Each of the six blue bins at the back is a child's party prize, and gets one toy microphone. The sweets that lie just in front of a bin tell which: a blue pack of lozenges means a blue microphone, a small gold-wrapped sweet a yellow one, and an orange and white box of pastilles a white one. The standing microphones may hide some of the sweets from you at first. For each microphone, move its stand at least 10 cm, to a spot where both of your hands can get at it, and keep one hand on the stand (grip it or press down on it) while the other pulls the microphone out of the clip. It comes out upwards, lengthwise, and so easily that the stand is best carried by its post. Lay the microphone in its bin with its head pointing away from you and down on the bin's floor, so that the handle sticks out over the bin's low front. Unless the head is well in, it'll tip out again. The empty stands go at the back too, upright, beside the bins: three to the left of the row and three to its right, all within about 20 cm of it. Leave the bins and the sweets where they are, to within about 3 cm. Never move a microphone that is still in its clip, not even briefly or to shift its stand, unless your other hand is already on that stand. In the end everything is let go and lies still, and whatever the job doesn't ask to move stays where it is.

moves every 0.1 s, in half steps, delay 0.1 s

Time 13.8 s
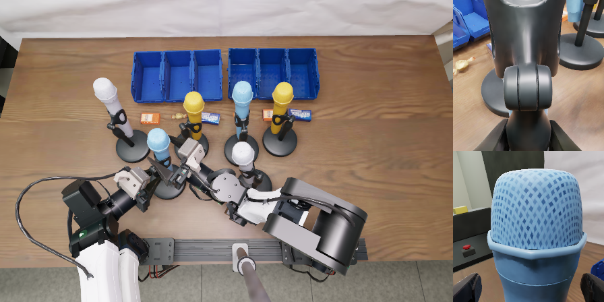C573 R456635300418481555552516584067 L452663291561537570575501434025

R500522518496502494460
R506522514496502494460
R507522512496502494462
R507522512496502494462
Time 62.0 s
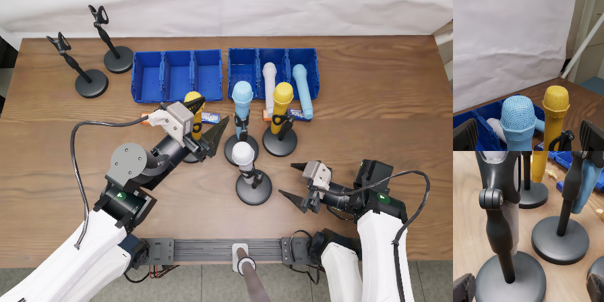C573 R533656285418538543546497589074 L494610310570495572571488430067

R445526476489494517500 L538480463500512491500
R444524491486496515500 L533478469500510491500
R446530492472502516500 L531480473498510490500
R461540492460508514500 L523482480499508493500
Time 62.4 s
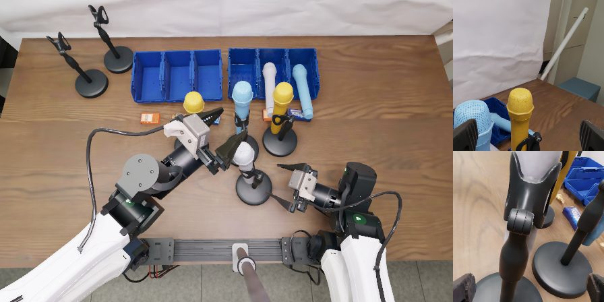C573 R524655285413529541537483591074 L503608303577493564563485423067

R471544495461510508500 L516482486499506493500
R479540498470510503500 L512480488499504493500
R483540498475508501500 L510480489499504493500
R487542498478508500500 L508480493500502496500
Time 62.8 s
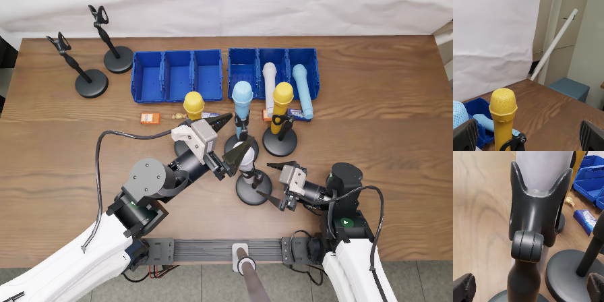C573 R519657286413529540539492592074 L505608300579492561560484421067

R488540497482506500500 L508478493501502494500
R487538496485506499500 L508476493501502494500
R485538495486504497500 L508476493501502494500
R490536493486504497500 L504476495
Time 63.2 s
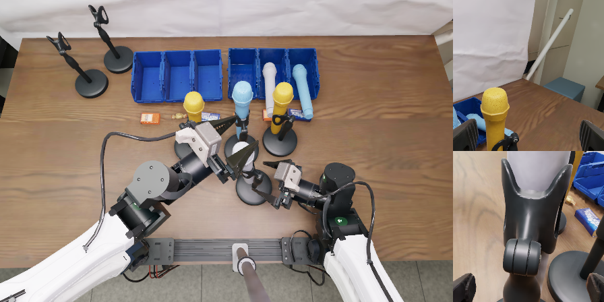C573 R517658287413529540540495591074 L507609299580492560558483420067

R497534492487504496500 L501474498
R501530489488504497500 L497474501
R501528489490502497500 L497472501503500495500
R500526487492502498500 L497472501503500495500
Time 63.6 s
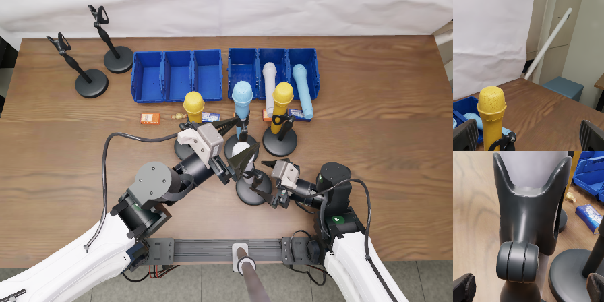C573 R516659288414530540542497591074 L508609298580492560558483420067

R500526487493500497500 L497474501
R500526487493500497500 L497474501
R500524487495500497500 L497474501
R500524487495500497500 L497474501
R500524487495500497500 L497474501
R500524487495500497500 L497474501
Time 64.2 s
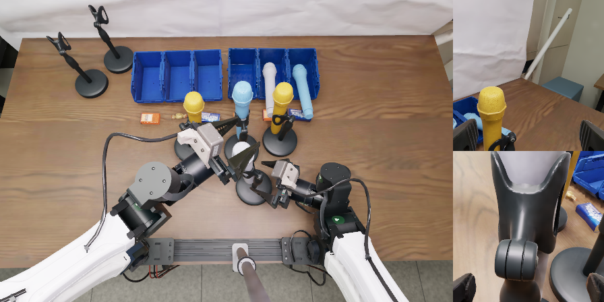C573 R516660288414530541542498591074 L508608298580492560558483420067

R500524487495500497500 L498480499
R498518490 L499488497
R498510495 L499494497
R499504497 L499494497
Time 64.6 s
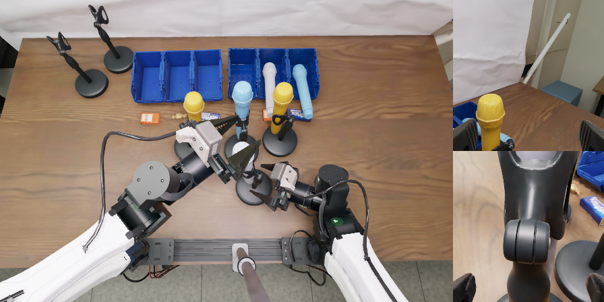C573 R516662286414532540542500591074 L508606298580490559557482420067

L499494497
L498494499
L498494499
L499496497
L499496497
L499496497
L498496499
L498496499
L499496497
R500500500500500500460 L499496497
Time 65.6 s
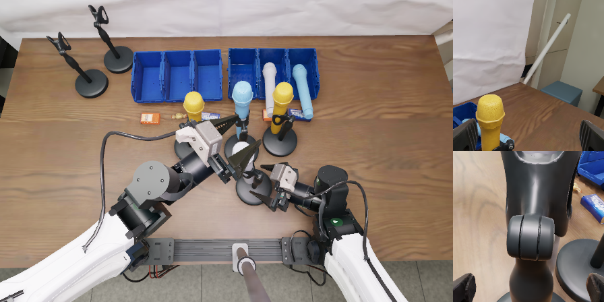C573 R516663286414532540542500591074 L508606298580490559557482420067

R500500500500500500460 L499496497
R500500500500500500460 L499496497
R500500500500500500465 L498496499
R500500500500500500476 L498496499
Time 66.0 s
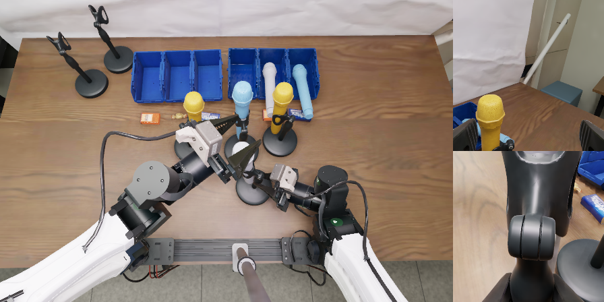C573 R516663286414532540542500591024 L508606298580490559557482420067

R500500500500500500476 L499496497
R500500500500500500476
R500470500 L494490490504502497500
R500440500 L486484482505502494500
R497432505 L487484480505502494500
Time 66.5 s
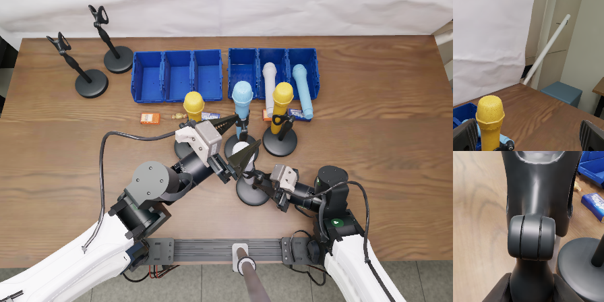C573 R516662285415534539542502591024 L508605298580489559557482420067

R518418522510506503490 L493500479507504495500
R542404534515514505490 L498520477506506496500
R539404534520512505490 L501536480503506499500
R545404531529510505490 L513562482499506502500
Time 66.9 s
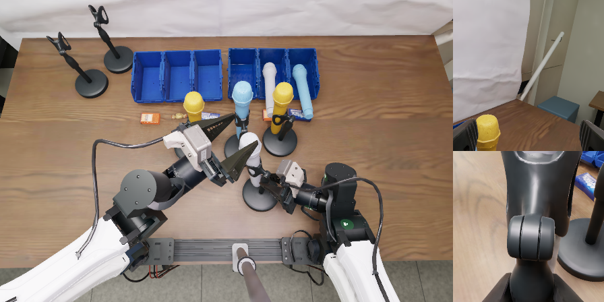C573 R522660286420541544552511585024 L506599295579480558555483418067

R553406524529510505490 L527576482501508503500
R542416518529506505490 L528582489497508507500
R540422515532504502490 L534602494492506512500
R545426513532506502490 L537600492496506509500
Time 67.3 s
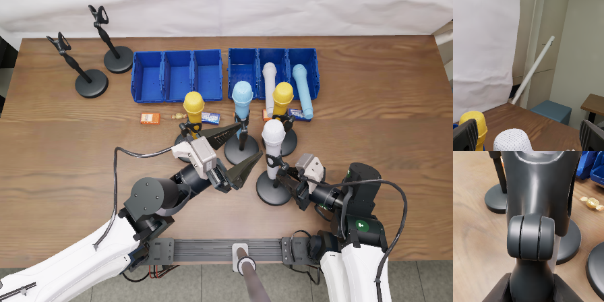C573 R533656290428542556565509576024 L510605293581474553550484415067

R539430510530504501490 L535598492495504511500
R537434511536504500490 L534608499491502514500
R538438509535504501490 L535600497495502511500
R533444509532502502490 L532600498493502514500
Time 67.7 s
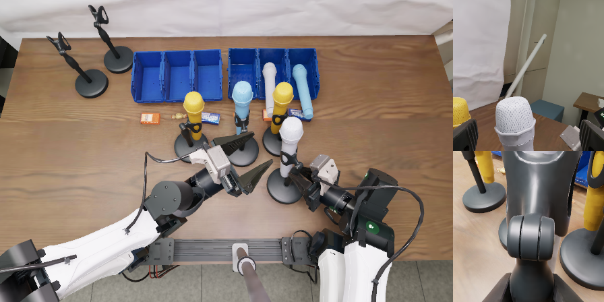C573 R541656290436541565573508568024 L516613291583473549547484413067

R528456507531500500490 L536608500490502515500
R525464508531500500490 L540598500493502510500
R520466505530498501490 L536594500492500512500
R505484503527494504490 L539584506492500512500
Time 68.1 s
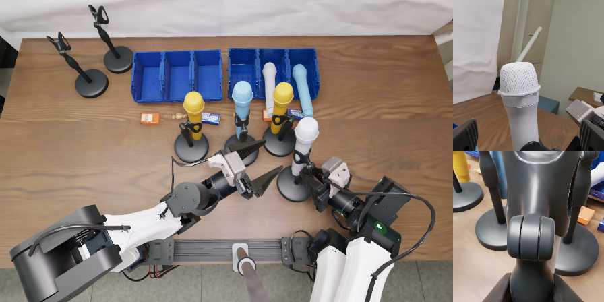C573 R549657291444540572580503561024 L523626291585476547544483412067

R493496501523488507490 L539556510497500505500
R487498500521488508490 L542548514
R488482503518490509490 L527536509
R488476503518490509490 L522522509
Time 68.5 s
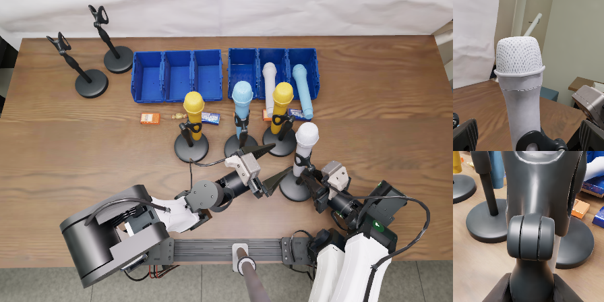C573 R550662291444539573580500561024 L530635293586480547544482412067

R489482504514492509490 L522514510
R490486502512492508490 L523514511
R489490499509492509490 L520516510
R489494499507494508490 L516516508
